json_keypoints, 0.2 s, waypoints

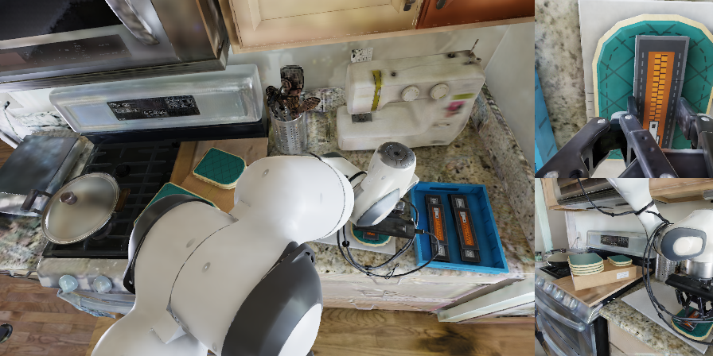R 508 -369 40, 6 -2 -100, 16 99 -1, 41. Camera 142 -205 847, 53 16 -83, 7 -99 -15
{"arm": {"points": [500.5, -366.8, 159.8, 502.8, -399.7, 40.5, 512.5, -339.2, 39.7]}}

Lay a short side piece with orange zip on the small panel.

{"arm": {"points": [500.6, -367.7, 158.7, 504.6, -408.4, 39.0, 517.6, -329.1, 39.4]}}
